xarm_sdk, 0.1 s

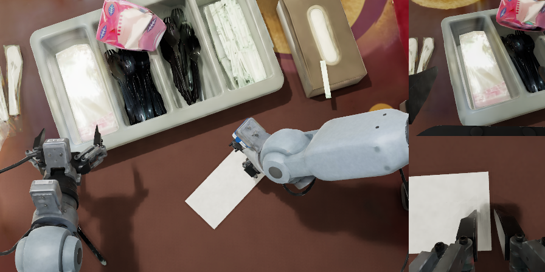R 322 -140 17, 14 11 -98, 57 -82 -1, 20. L 429 214 225, 81 -12 -57, -13 -99 2, 101. Camera 168 2 1349, 17 -3 -99, -20 -98 0
right.set_servo_cartesian([322.3, -140.2, 16.7, -179.5, -10.0, 34.9])
right.set_gripper_position(166)
left.set_servo_cartesian([428.7, 213.7, 224.7, 178.5, -55.3, -6.4])
left.set_gripper_position(850)

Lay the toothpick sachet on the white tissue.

right.set_servo_cartesian([324.9, -145.1, 35.1, -179.4, -10.0, 34.0])
right.set_gripper_position(171)
